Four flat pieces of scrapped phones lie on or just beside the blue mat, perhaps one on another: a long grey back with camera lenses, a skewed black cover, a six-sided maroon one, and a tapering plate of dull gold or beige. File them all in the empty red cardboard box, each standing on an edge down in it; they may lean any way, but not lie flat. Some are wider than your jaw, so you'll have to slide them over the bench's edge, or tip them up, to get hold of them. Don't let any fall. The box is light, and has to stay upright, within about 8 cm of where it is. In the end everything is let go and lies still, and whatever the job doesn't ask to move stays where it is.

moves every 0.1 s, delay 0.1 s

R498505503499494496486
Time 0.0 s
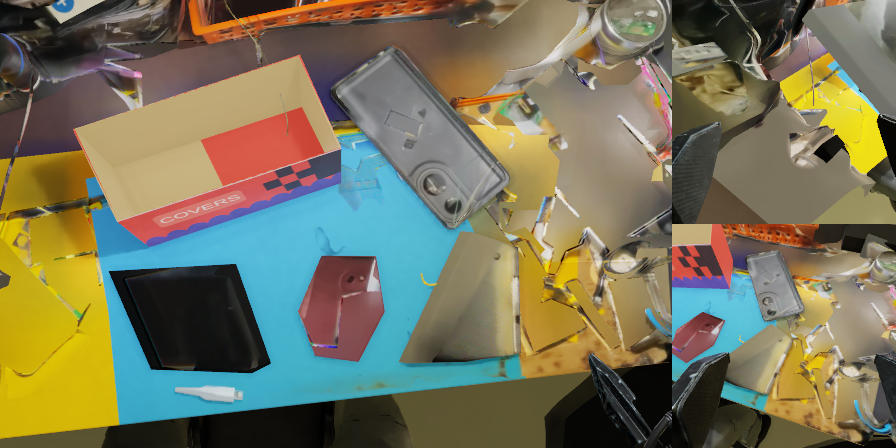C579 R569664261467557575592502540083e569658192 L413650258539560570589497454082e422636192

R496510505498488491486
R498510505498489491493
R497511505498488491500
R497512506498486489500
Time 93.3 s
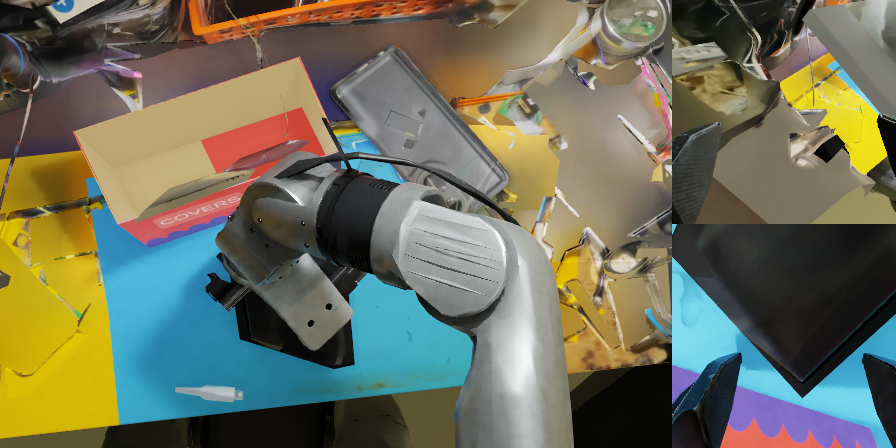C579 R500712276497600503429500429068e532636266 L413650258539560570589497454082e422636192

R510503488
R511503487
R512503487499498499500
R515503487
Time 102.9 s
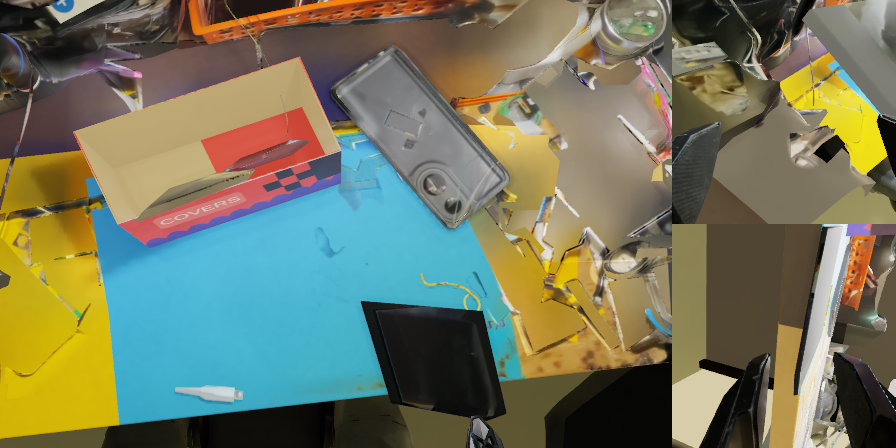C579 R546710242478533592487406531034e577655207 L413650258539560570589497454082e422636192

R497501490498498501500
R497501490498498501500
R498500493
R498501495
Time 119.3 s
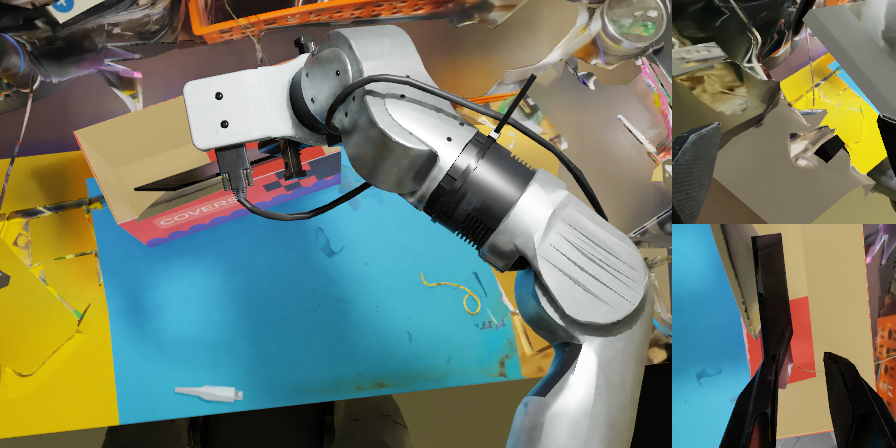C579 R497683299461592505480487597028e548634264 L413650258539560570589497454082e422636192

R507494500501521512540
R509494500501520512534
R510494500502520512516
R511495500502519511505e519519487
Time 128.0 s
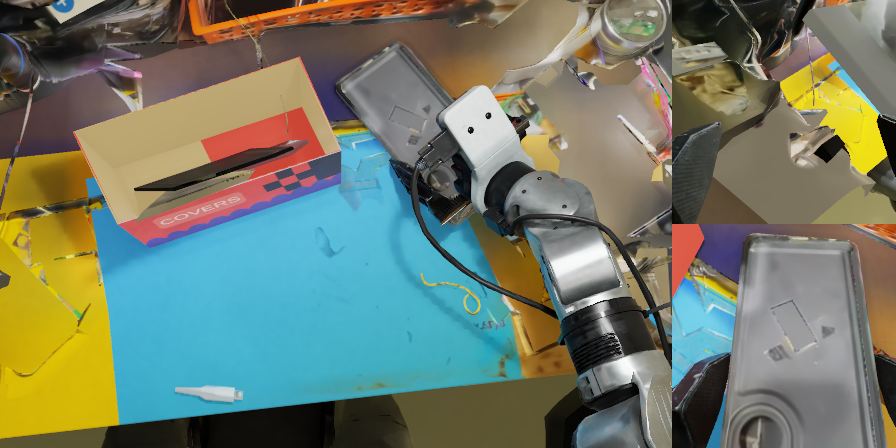C579 R537710309452566557576498566080e567662239 L413650258539560570589497454082e422636192

R501494490500502500494
R503487479500505500504
R501488477500506501500
R497490483501505502500
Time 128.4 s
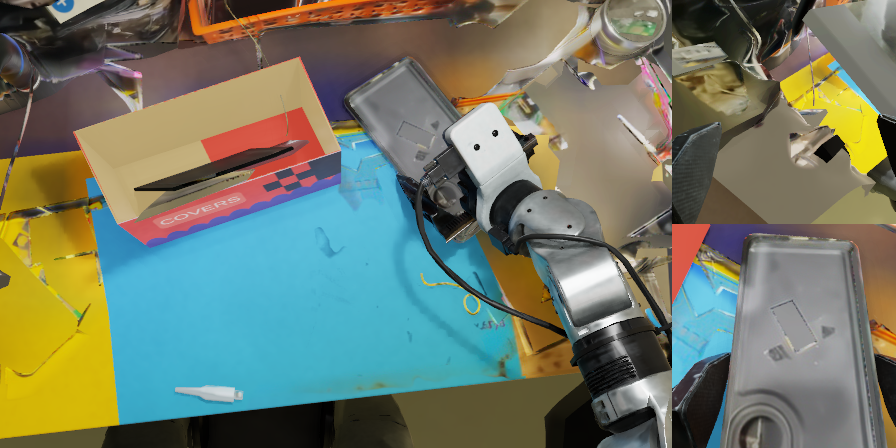C579 R539709304455568558578498563080e570661235 L413650258539560570589497454082e422636192

R498494487502505501500
R501496486501506500500
R501497486501506500500
R502496486501505501500
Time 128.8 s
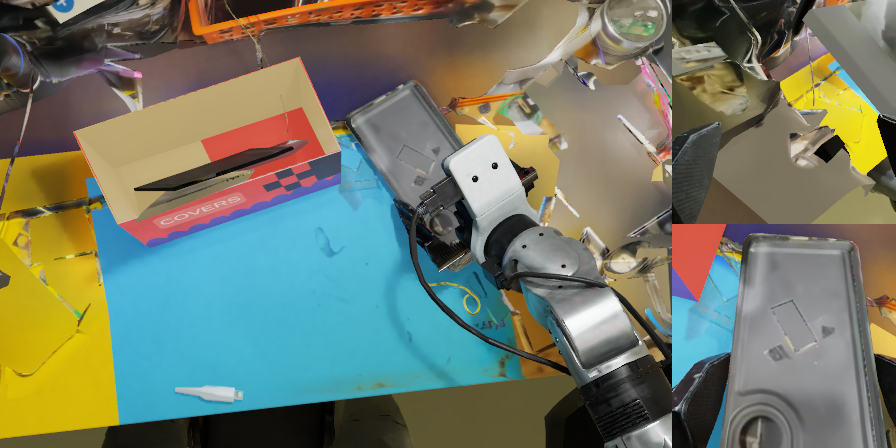C579 R538707298458567561582498557080e573661228 L413650258539560570589497454082e422636192

R502497488501504501500
R502497488501505500500
R502497487501505500500
R503498485501505500500
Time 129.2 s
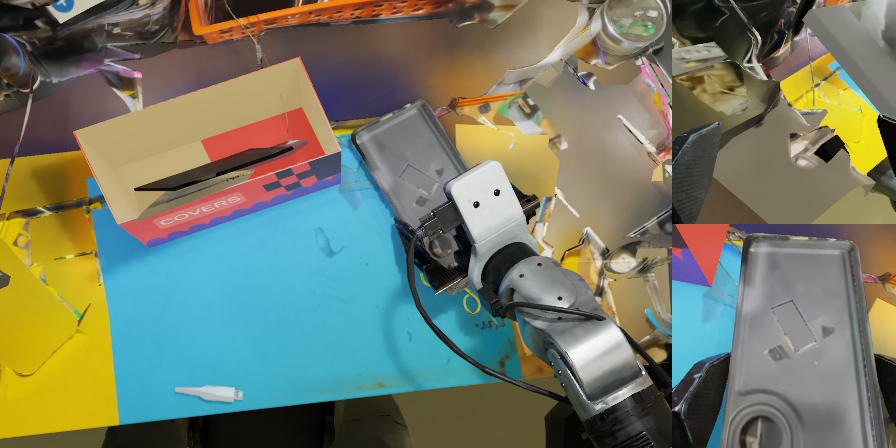C579 R539707293462567564585498553080e574661223 L413650258539560570589497454082e422636192

R502498486501505500500
R502497486501505501500
R502497485501505501500
R502497487501505500500e499503483
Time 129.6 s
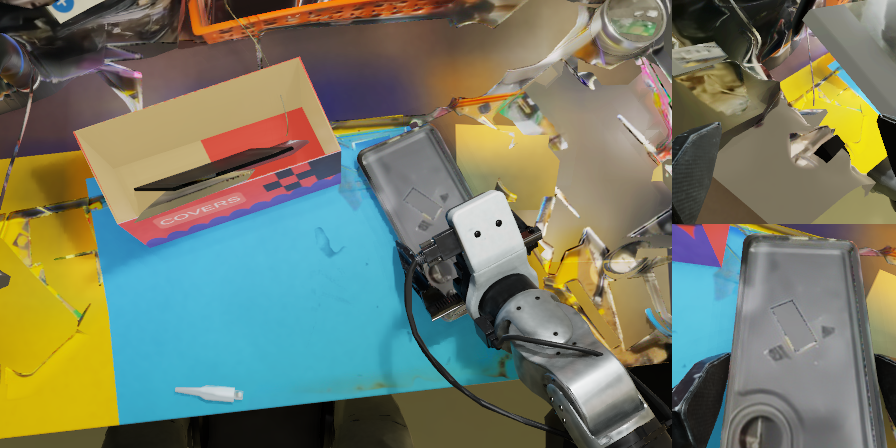C579 R540707288466567566588498547080e575660218 L413650258539560570589497454082e422636192

R501497488501505500500e498503484
R503498487501505500500
R504499485501505499500
R503499485501505500500
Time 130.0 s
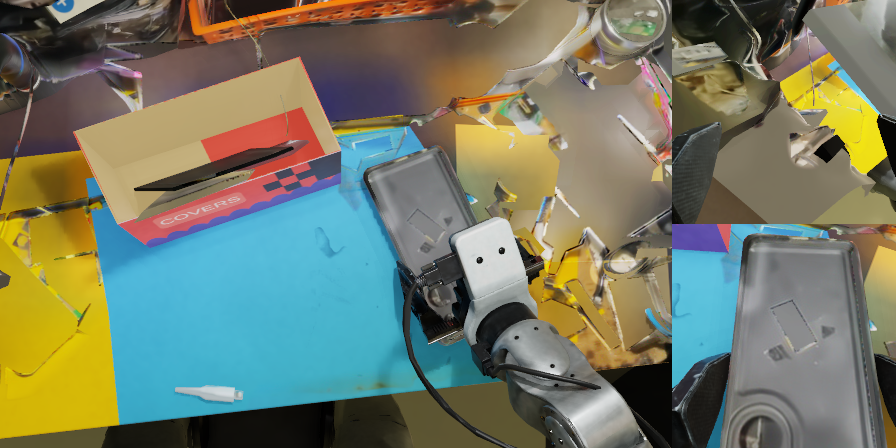C579 R540707282469567567591499542080e575660212 L413650258539560570589497454082e422636192

R502498485502505500500
R502498484501505500500
R501498487501504500500
R501498488501504500500
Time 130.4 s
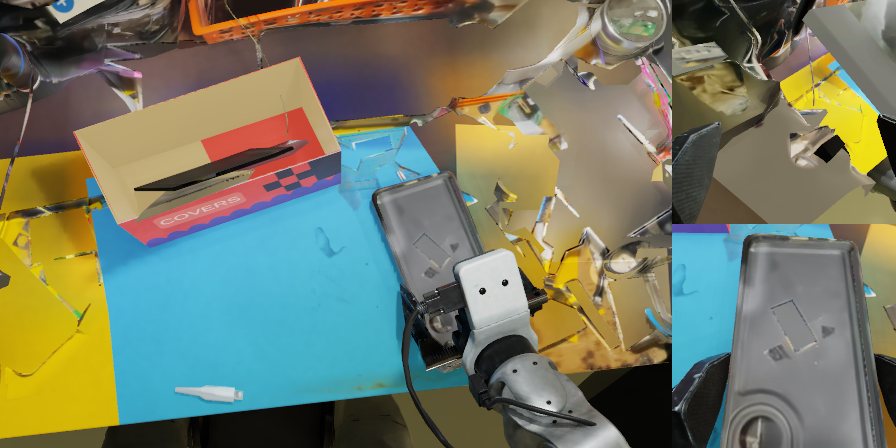C579 R541707277474567569593499536080e574659206 L413650258539560570589497454082e422636192

R501500487501505500500
R501501486501505500500
R501500487501504500500
R501500487501503500500
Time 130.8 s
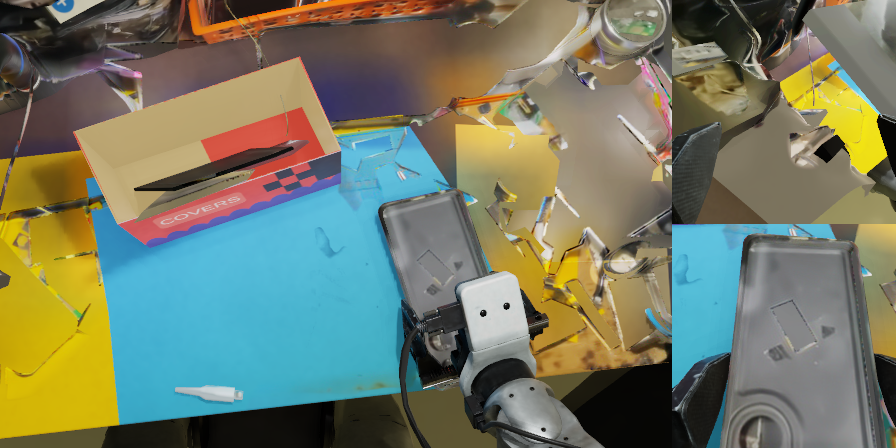C579 R542707273478567571595499531080e574659202 L413650258539560570589497454082e422636192

R500500488500503500500
R500500489
R499501490500502500500
R500501490
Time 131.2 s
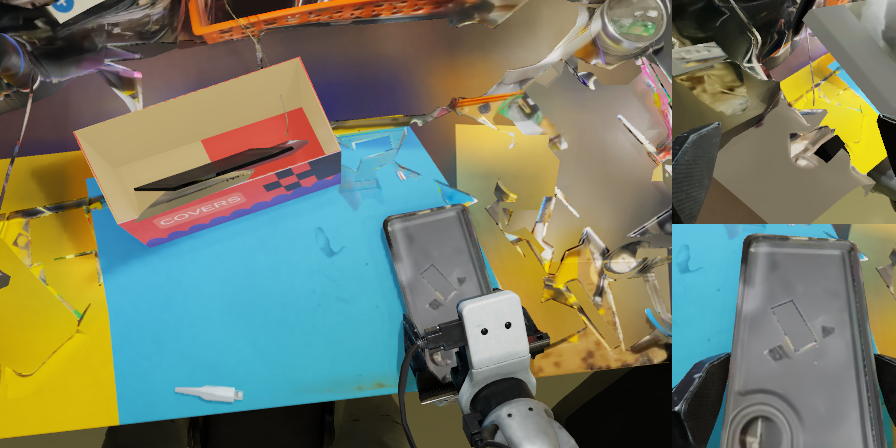C579 R543707270480567572596499528080e573658199 L413650258539560570589497454082e422636192

R499501490500502500500
R499502490
R499502492499502500500
R498503492
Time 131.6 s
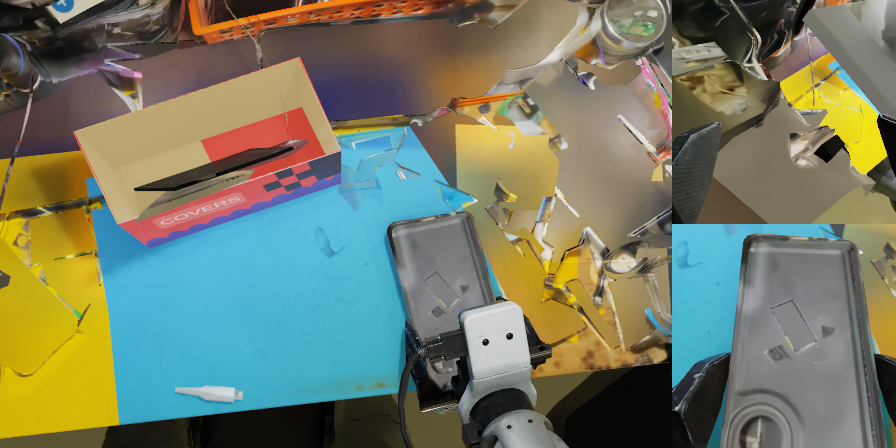C579 R543707268482566573597498526080e573657197 L413650258539560570589497454082e422636192

R498504491
R498505490499501500500
R499505490
R499506490499502500500
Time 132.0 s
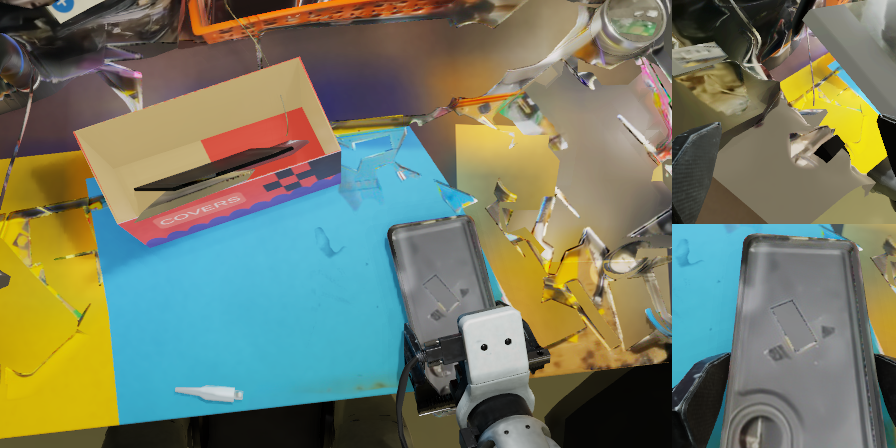C579 R543707267483566574597498525080e572657196 L413650258539560570589497454082e422636192

R500507490
R499507490
R499506490499502500500
R499505491
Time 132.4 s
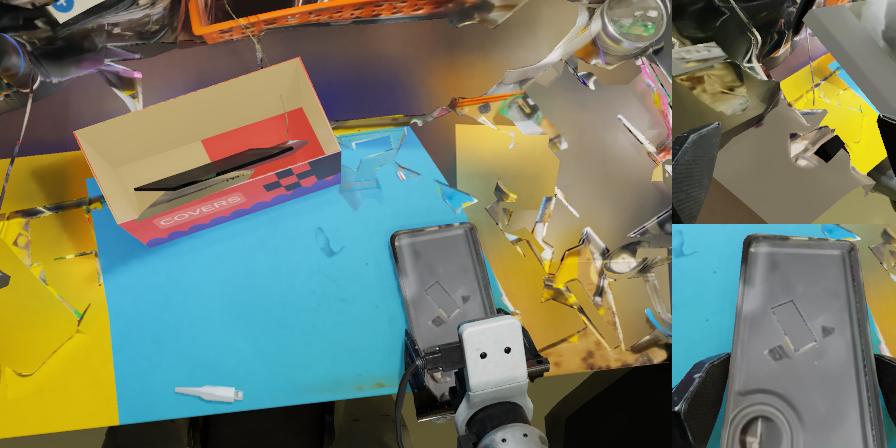C579 R543708266484565574597497523080e571657195 L413650258539560570589497454082e422636192

R498504492
R499504493
R498504493
R498503493
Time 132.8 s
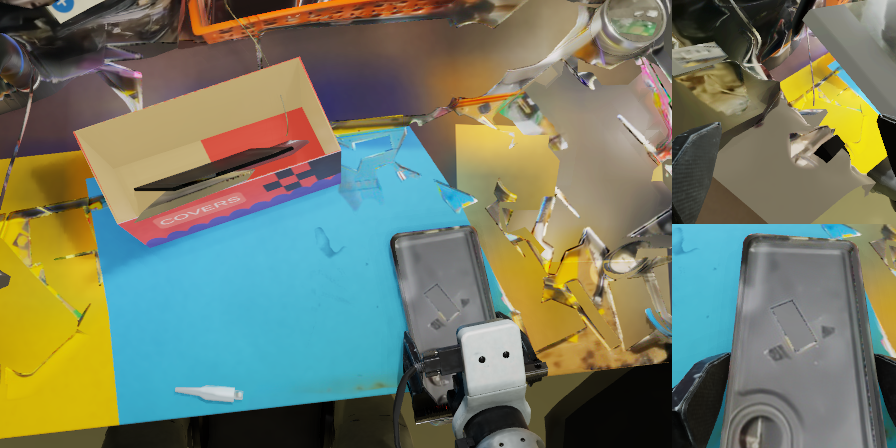C579 R543709265485565575598497522080e571658194 L413650258539560570589497454082e422636192

R498503493
R498502495
R498500498
hold
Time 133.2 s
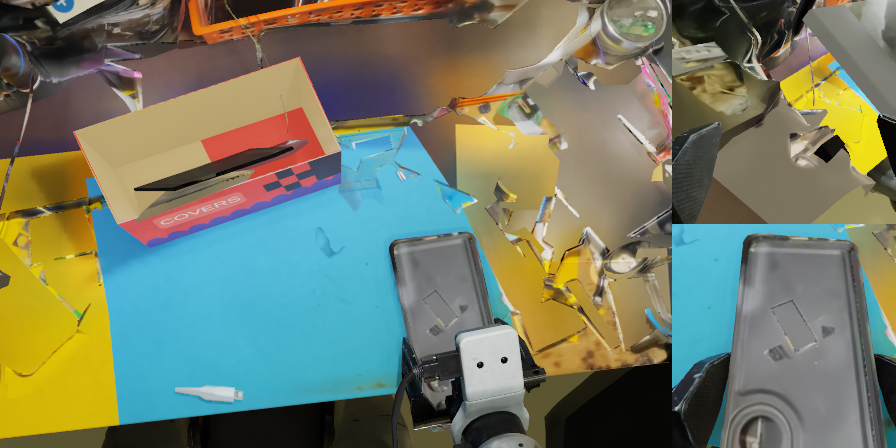C579 R543710264485566574598498522080e570657193 L413650258539560570589497454082e422636192

hold
hold
hold
R500501500500500500514
hold
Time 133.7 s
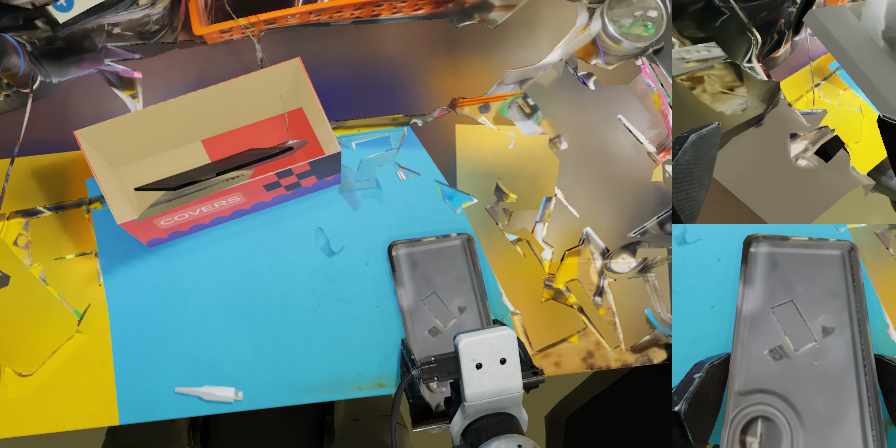C579 R543709264485566574598498522080e570657193 L413650258539560570589497454082e422636192

hold
hold
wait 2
R501490498
R501481495
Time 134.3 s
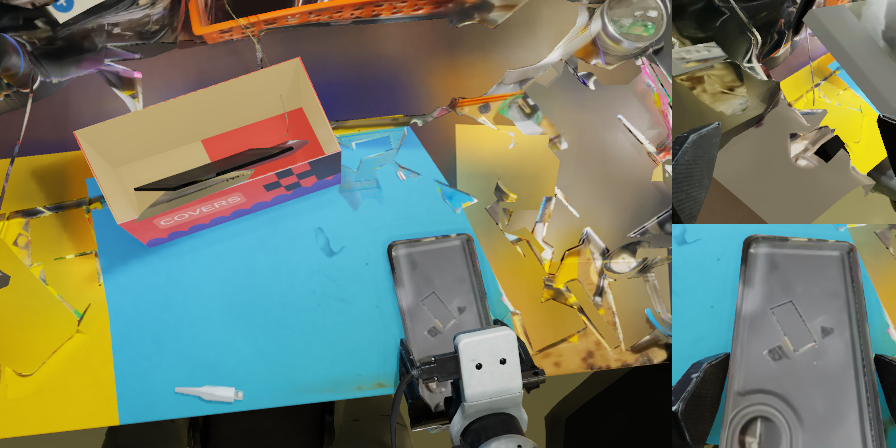C579 R543709264485566574598498522082e570657193 L413650258539560570589497454082e422636192

R503480493503495495500
R504486493506490490500
R506490493509486485500
R505490493510484484500
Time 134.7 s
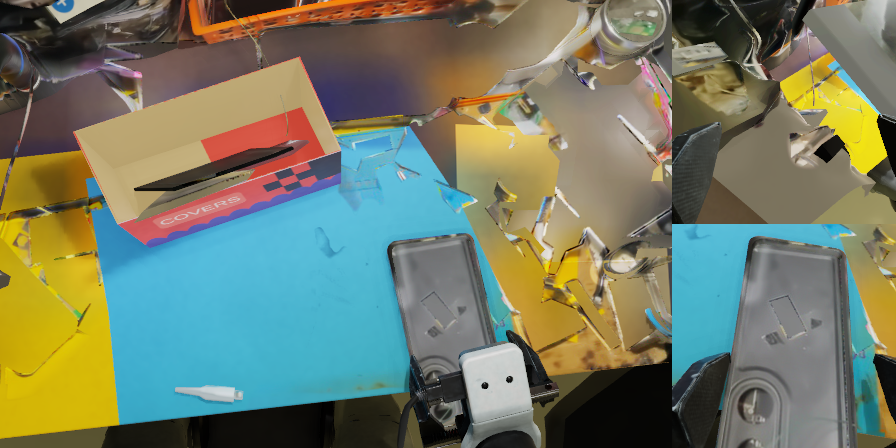C579 R545705260486565574595489528082e572651191 L413650258539560570589497454082e422636192

R505492491509484484494
R505493490509485483494
R505494490509485483489
R505495490509485483489
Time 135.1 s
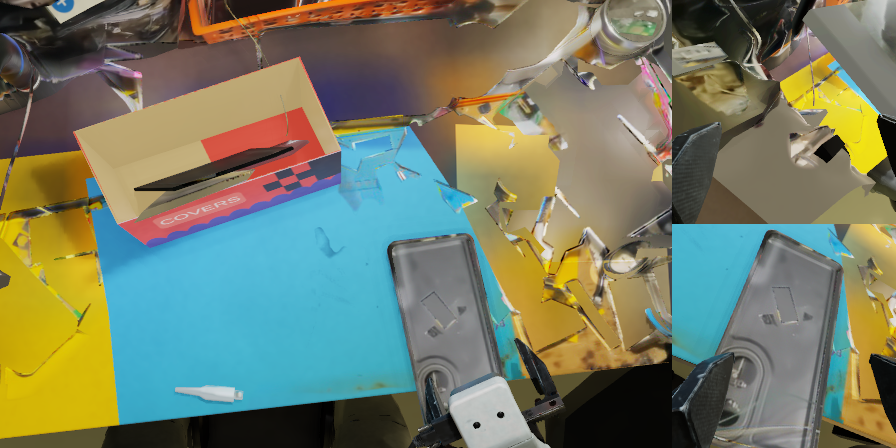C579 R546702256485561578584467543075e574645190 L413650258539560570589497454082e422636192

R505496489508485483489
R505497488508486482489
R505498487507486482489
R505499486507487481489
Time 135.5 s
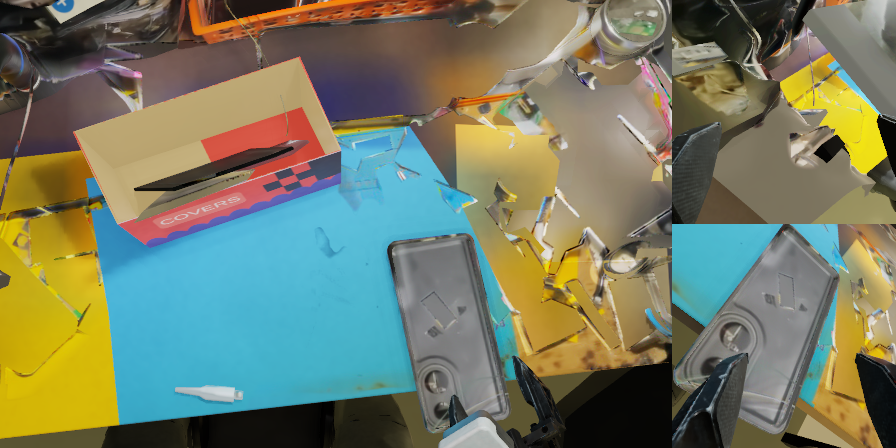C579 R548701252484557580566446552058e575640189 L413650258539560570589497454082e422636192

R505500485506487480489
R505501485506488480489
R505504484505489480492
R504505484504491481500
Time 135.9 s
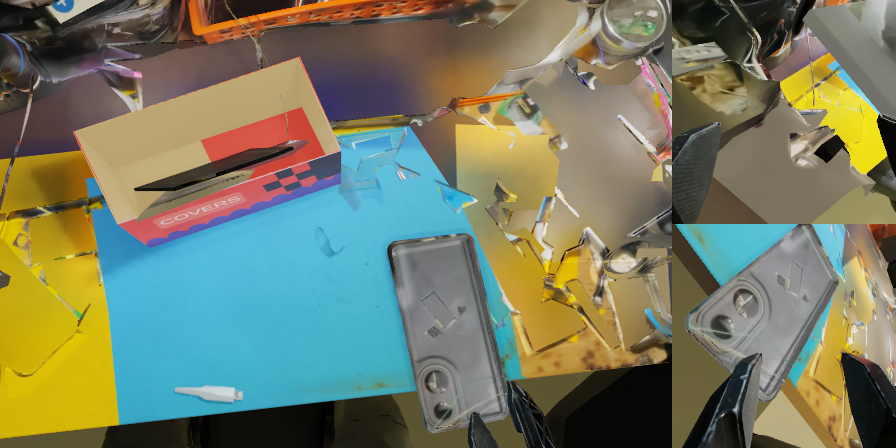C579 R549700248484554582543429555043e575637189 L413650258539560570589497454082e422636192

R504505487502493485500
R503506488503493487500
R503507488504493488500e495503492
R503507488504493488500
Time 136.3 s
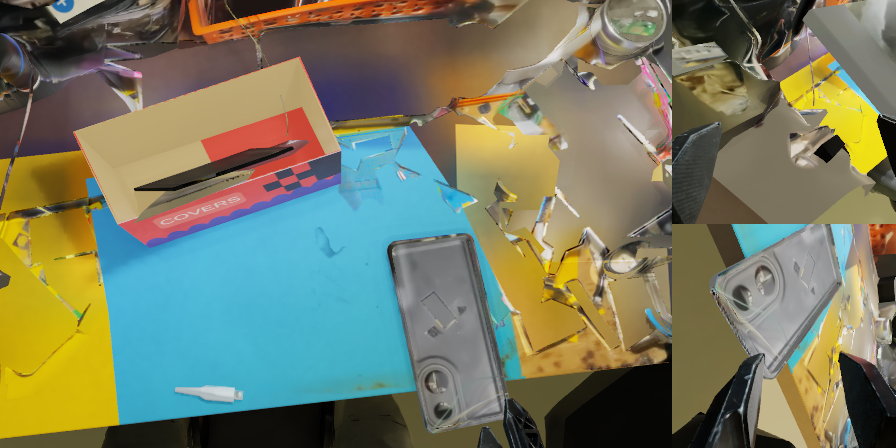C579 R550702244487553584524420554041e574638187 L413650258539560570589497454082e422636192

R502505491502495492500
R502505491502494493500
R502506492504493493500
R502507491505493493500
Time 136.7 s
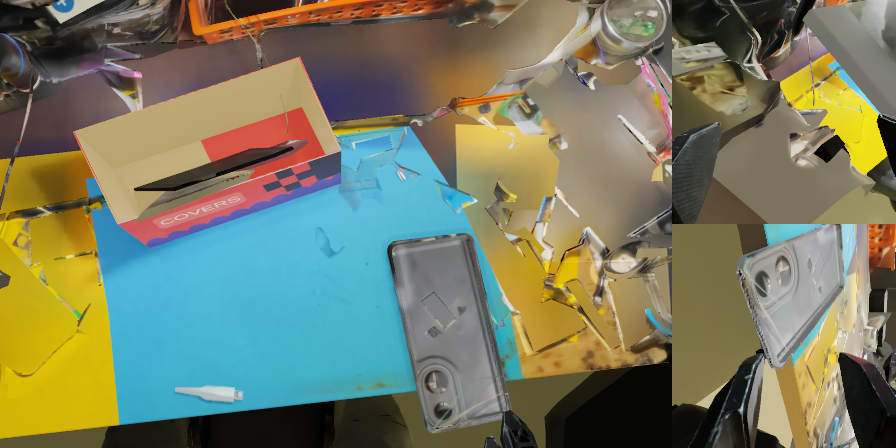C579 R550703242486550585511415552041e573639186 L413650258539560570589497454082e422636192

R501507491504493494500
R501507492503493495500
R500507493503493496500
R500508493504493496500
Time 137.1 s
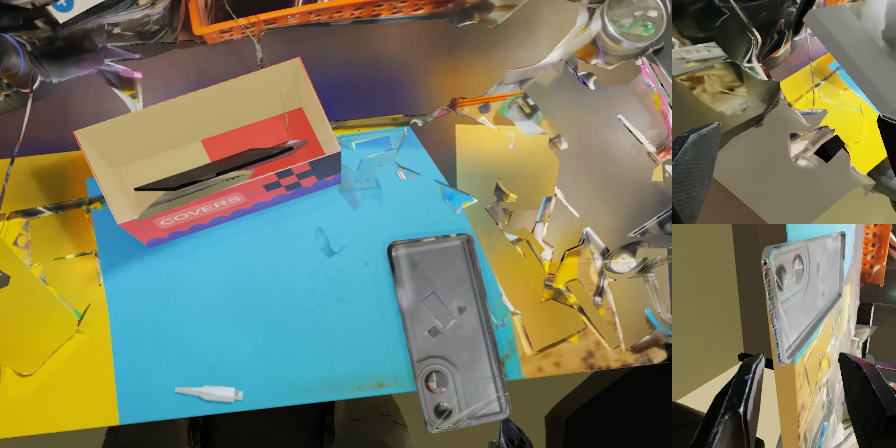C579 R551705241482545587500411546041e573641186 L413650258539560570589497454082e422636192

R501508493504493497500
R501508492503493497500
R501506493501495498500
R501505494502495498500
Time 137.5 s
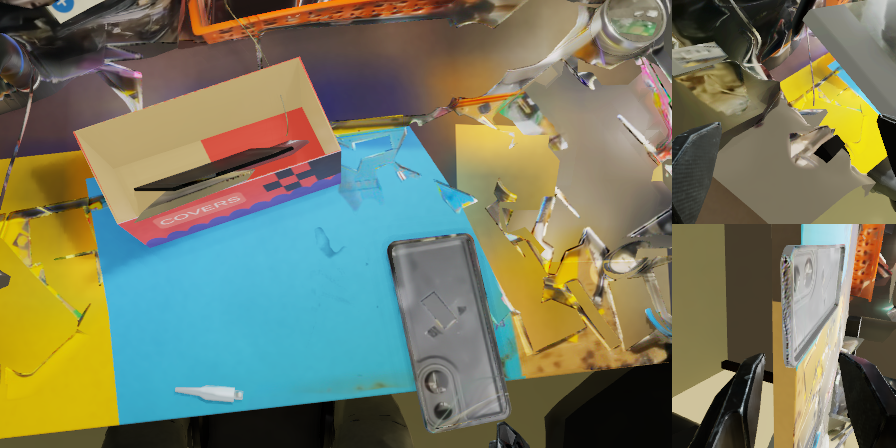C579 R551707240476541588493409540041e573644187 L413650258539560570589497454082e422636192

R501506495503494498500
R501508494504493498500
R501508493503493498500
R501508493503493498500
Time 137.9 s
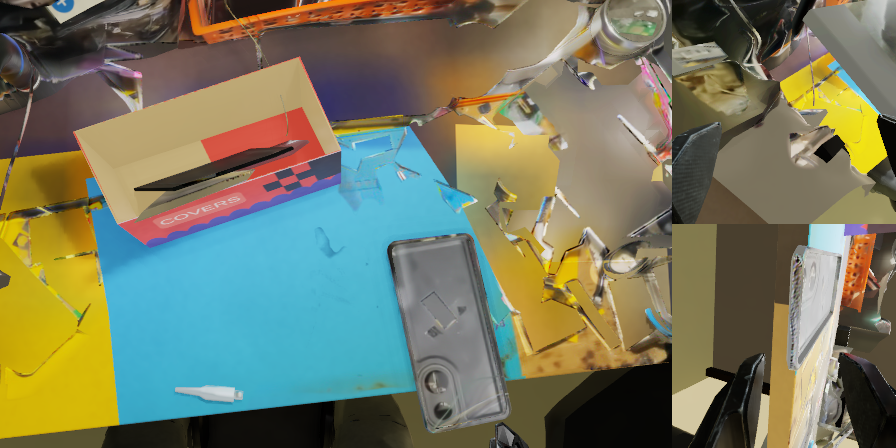C579 R551708240471536589488407534041e573646188 L413650258539560570589497454082e422636192

R501506494501495499500
R501504494
R501503494
R502503495
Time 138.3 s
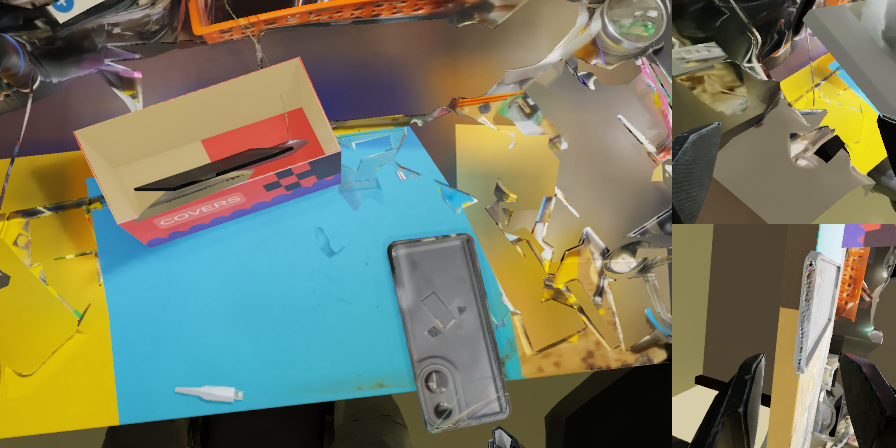C579 R550709239466533588486406530041e573648189 L413650258539560570589497454082e422636192

R502503495
R501502496
R501501497
R501501498
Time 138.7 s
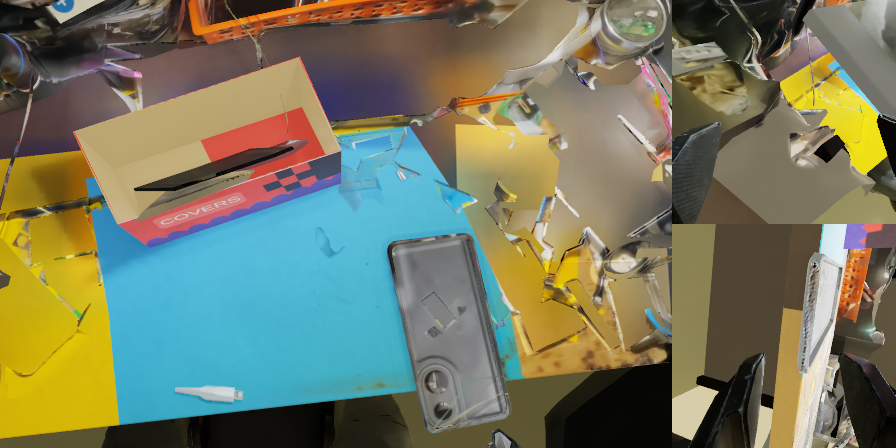C579 R550710239466534588486406531041e573648189 L413650258539560570589497454082e422636192

R501501498
hold
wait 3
R498500506500500500493
R496501511500500500493
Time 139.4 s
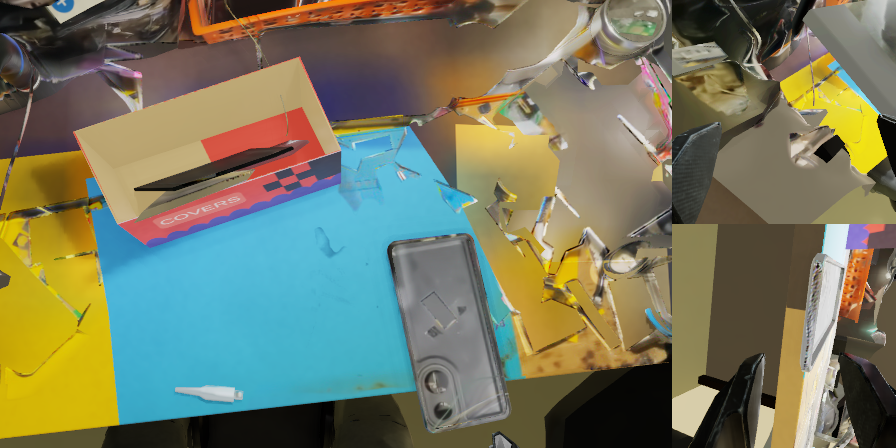C579 R551710238466535587485406531039e573648189 L413650258539560570589497454082e422636192

R495501514
R494500515
R494500516
R494500516
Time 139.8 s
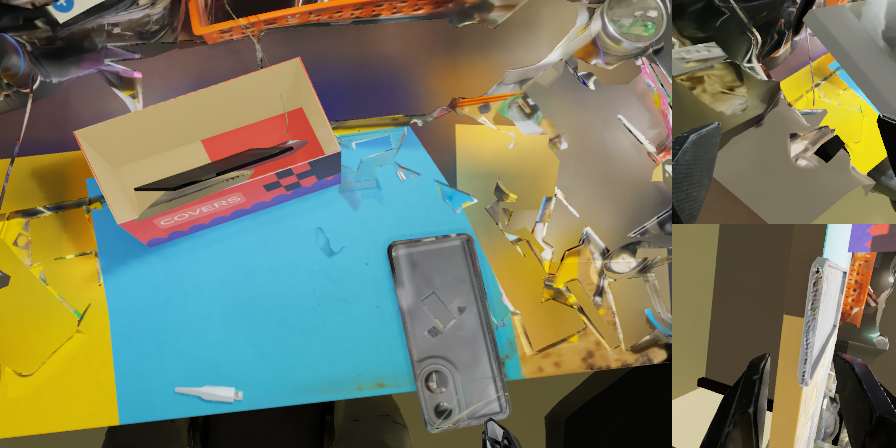C579 R549711242465535587484407532034e573649190 L413650258539560570589497454082e422636192

R494500517
R494500517
R495499516
R497499511501501500466
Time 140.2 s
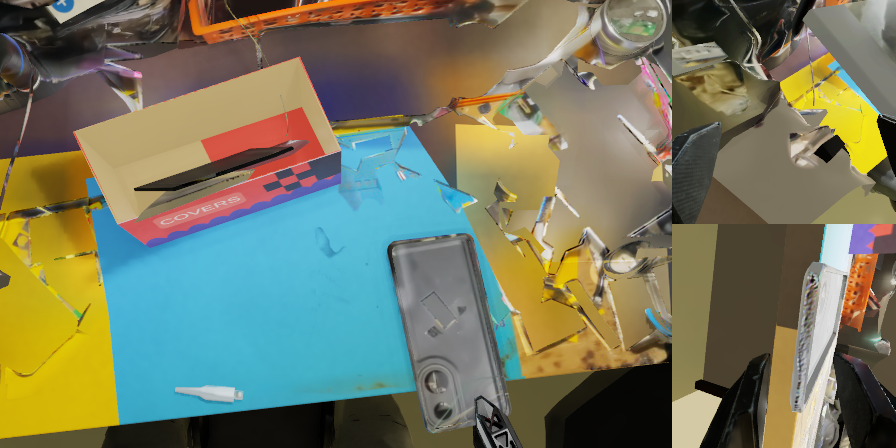C579 R547711246465536587484407532034e573651191 L413650258539560570589497454082e422636192

R499498507501501500466
R499498506502501500482
R500501504500500500491
R500501503500500500491
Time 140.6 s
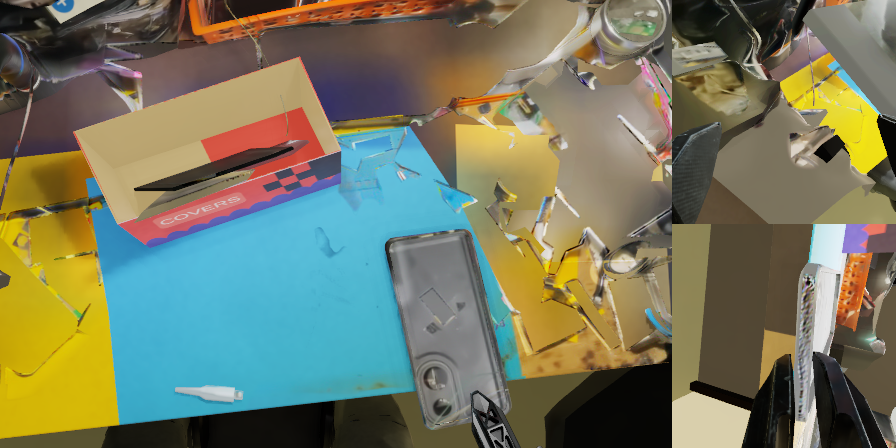C579 R546710248465533588485406530010e573651192 L413650258539560570589497454082e422636192

R501501502499500499491
R501490501
R501478501
R500469501
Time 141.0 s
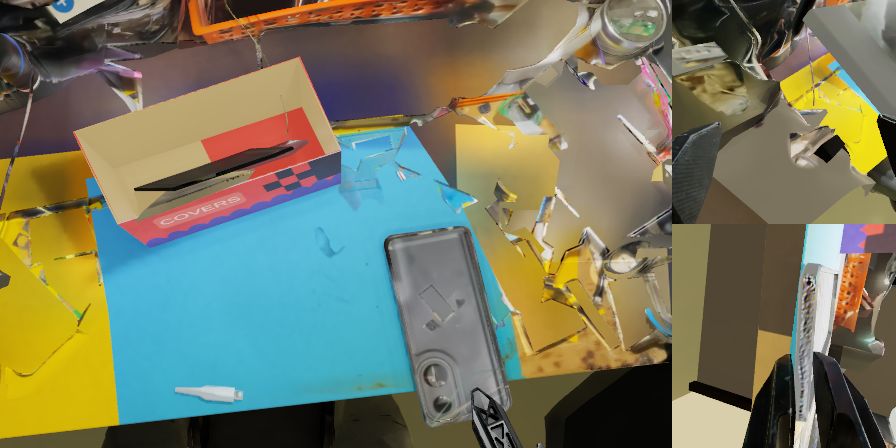C579 R547708249465534587484406530009e573649192 L413650258539560570589497454082e422636192

R499467502501501501493
R499465503502501501494
R500465503
R500477504
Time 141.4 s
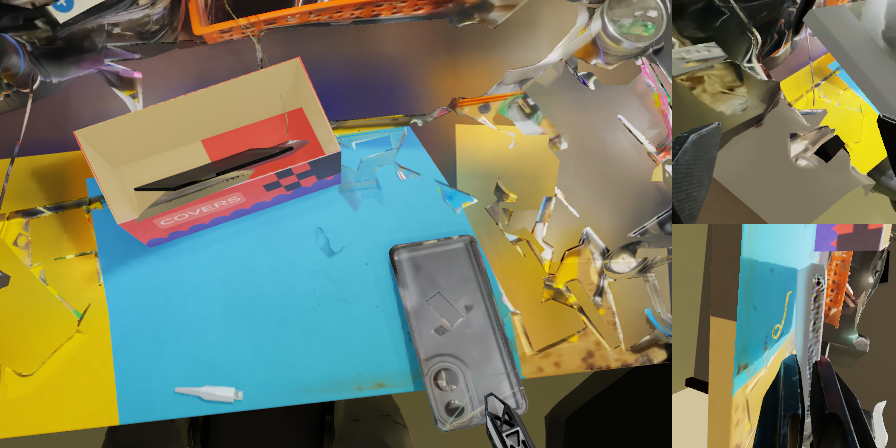C579 R547698247466536587483407532004e576640191 L413650258539560570589497454082e422636192

R498486506503501502500
R498492506504501502500
R498494504503500502498
R499495503503500502498
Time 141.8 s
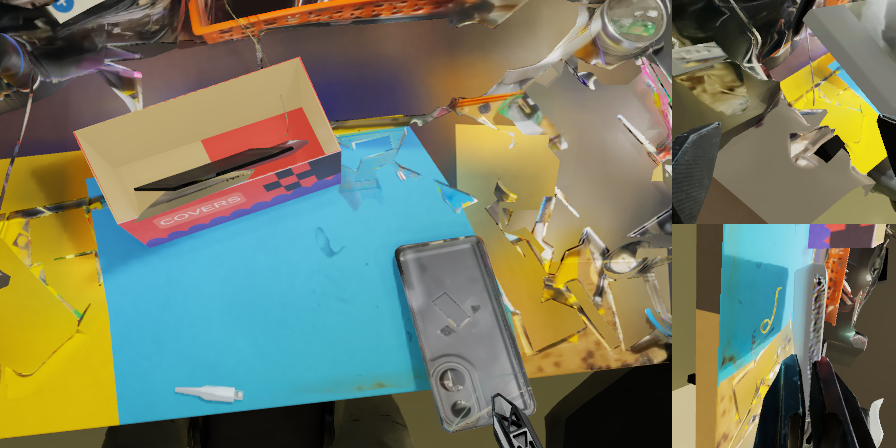C579 R547695248466537587483407533003e577635192 L413650258539560570589497454082e422636192

R499495503503500502498
R499496502
R499498501
hold
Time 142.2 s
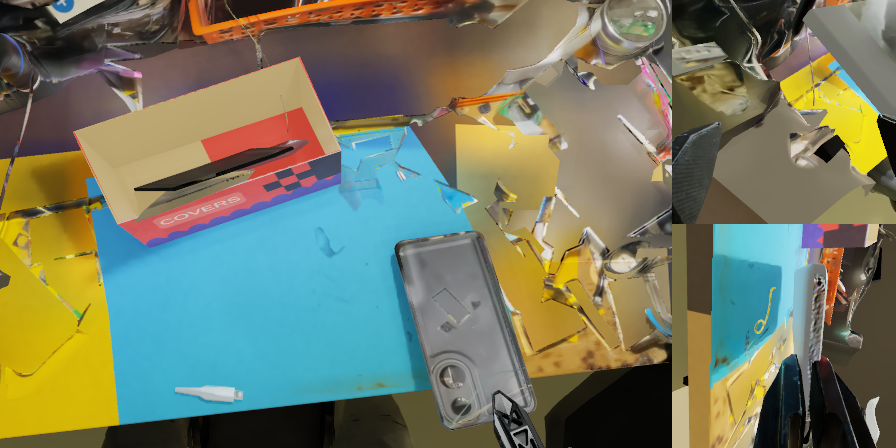C579 R547694248466535587484406531003e577636192 L413650258539560570589497454082e422636192

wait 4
R500485518507503500498
R499470537515505499498
R495459550519505500498
R492456552518503500498
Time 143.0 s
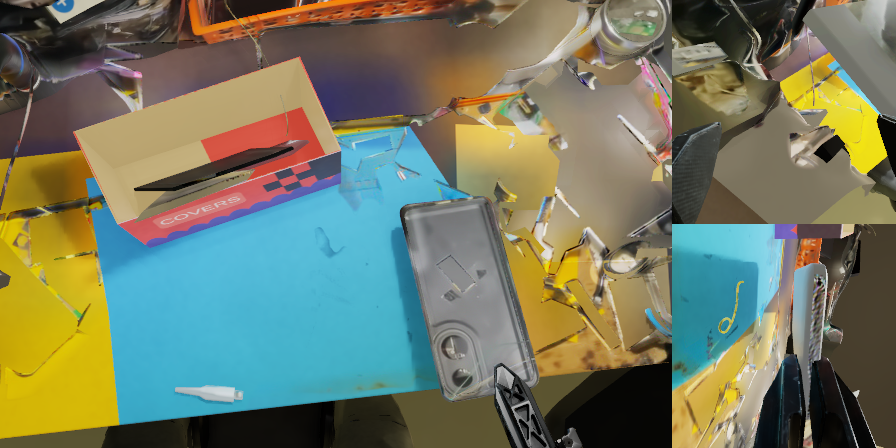C579 R546687257468525592485403521003e577637193 L413650258539560570589497454082e422636192

R484456549513498501498
R478457547508494501498
R469458543502488501498
R464459540499484502498
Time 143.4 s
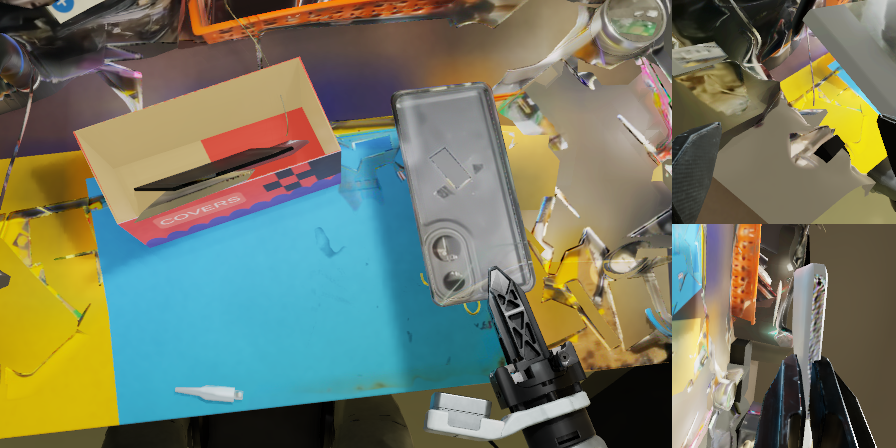C579 R541672274465511593485401506003e579641200 L413650258539560570589497454082e422636192

R460461537495481502498
R459461536493481502498
R463468529487486499498e499501542
R467476521481491496498e496502541
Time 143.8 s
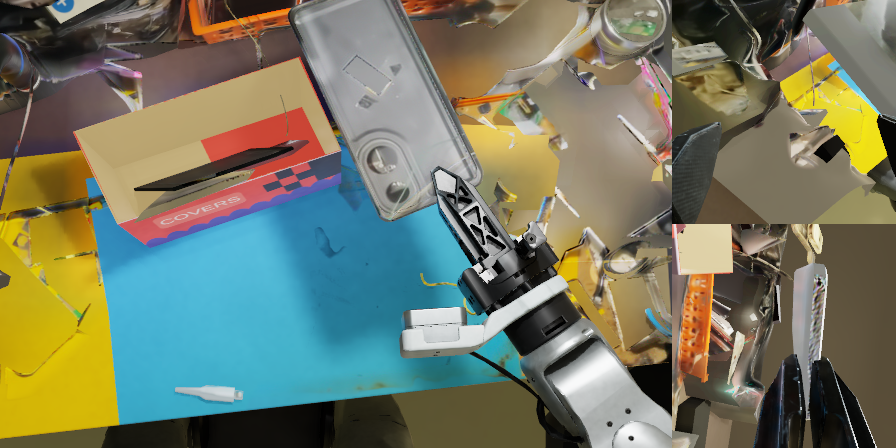C579 R526657289444513582486401506003e582640215 L413650258539560570589497454082e422636192

R476488511479496495498
R484494506481500494498
R490498504483502494498
R495497503490502496498
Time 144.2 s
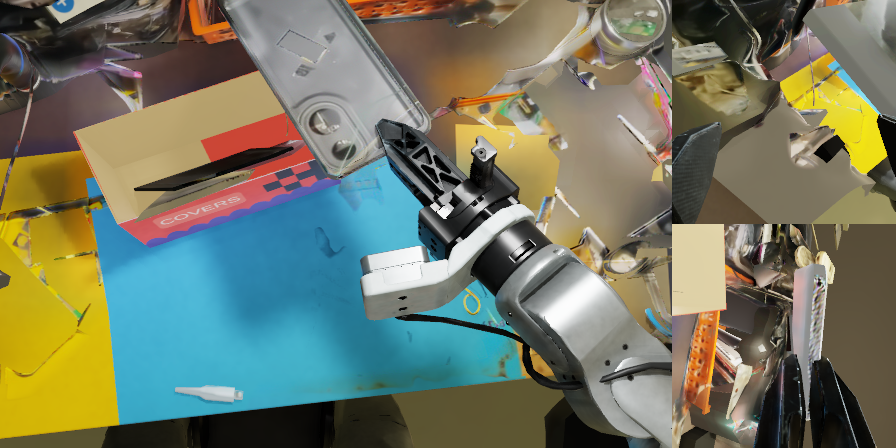C579 R517652293440534573480406527003e580640228 L413650258539560570589497454082e422636192

R495496503489503495498
R493494503488503494498
R492490504488503494498
R495497502486504494498
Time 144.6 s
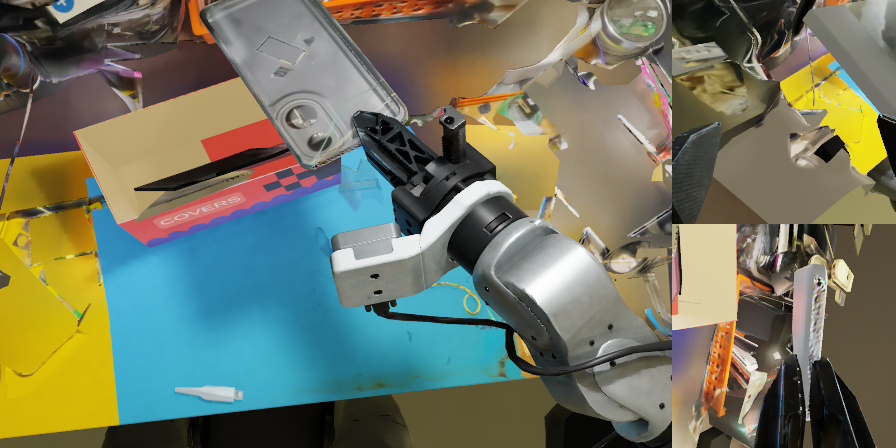C579 R513650293443547567475412540003e578638237 L413650258539560570589497454082e422636192

R496496503487505494498
R496495503488505494498
R500495504492505496498
R500495504492505496498
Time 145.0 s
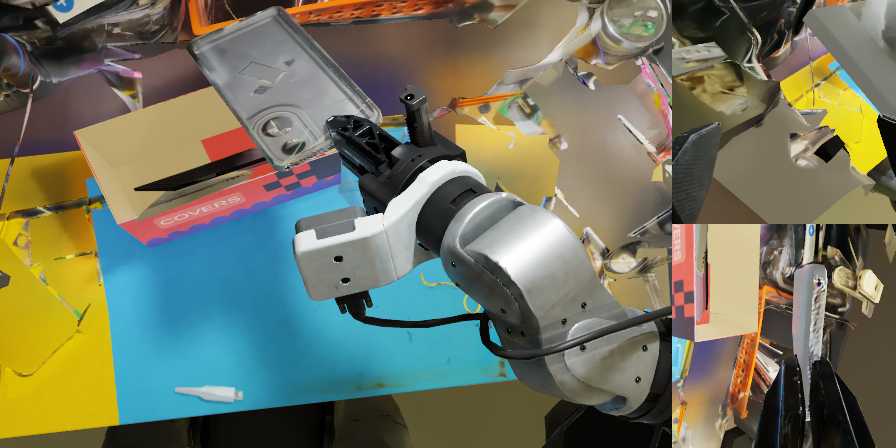C579 R509651292448562558469422555003e573635246 L413650258539560570589497454082e422636192

R498493503492504496498
R496491503492504496498
R498493503492505496498
R500493504495504498498
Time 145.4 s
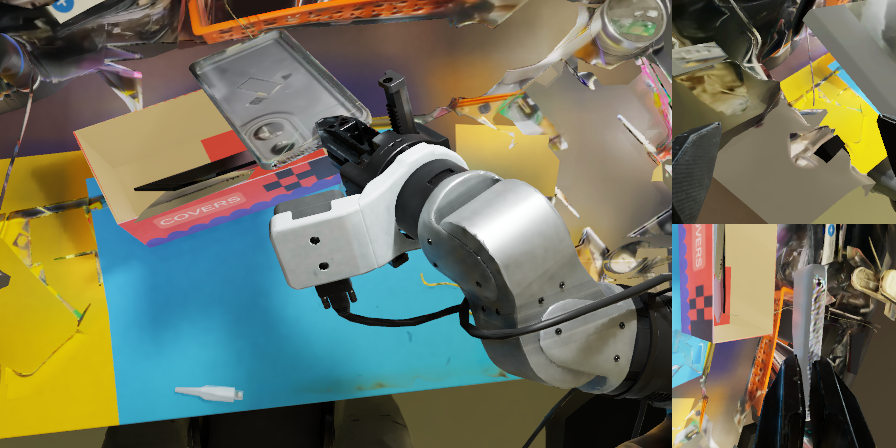C579 R507651291453572552466431564003e569632251 L413650258539560570589497454082e422636192

R499492504495504498498
R498491503495503498498
R496489503495503497498
R497491503494504497498
